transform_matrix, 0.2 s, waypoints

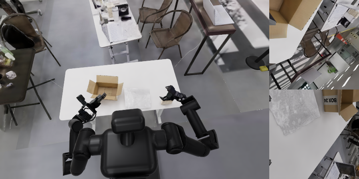R 437 -298 184, 58 58 -58, 79 -58 20, 94. L 400 200 281, 82 -51 -25, -20 -67 72, 67. Camera -102 -39 1286, 47 -1 -88, -7 -100 -2
right matrix: 0.221 0.787 0.576 0.437 0.567 -0.585 0.580 -0.298 0.793 0.199 -0.576 0.184; gripper: 0.094
left matrix: 0.532 -0.198 0.823 0.400 0.540 -0.669 -0.510 0.200 0.652 0.716 -0.249 0.281; gripper: 0.067

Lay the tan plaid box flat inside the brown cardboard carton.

right matrix: 0.190 0.862 0.469 0.436 0.659 -0.466 0.590 -0.313 0.728 0.197 -0.657 0.179; gripper: 0.093
left matrix: 0.617 -0.194 0.762 0.399 0.561 -0.571 -0.599 0.190 0.552 0.798 -0.244 0.286; gripper: 0.066
